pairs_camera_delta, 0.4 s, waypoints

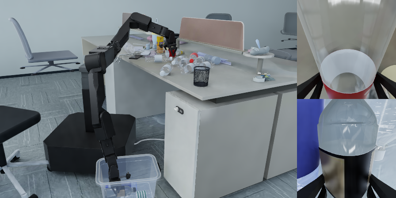R -207 597 1675, 12 99 7, 27 3 -96, 55. L 191 -392 2254, 8 88 47, -45 -39 80, 82. Camera 1184, 0 -94 -34

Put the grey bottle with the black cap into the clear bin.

R: position x=+7 y=-1 z=-7 rotation rx=-0.8 ry=+0.1 rz=+0.2 grip=-8 | L: position x=-3 y=+5 z=-1 rotation rx=-0.8 ry=+0.2 rz=+0.5 grip=+1
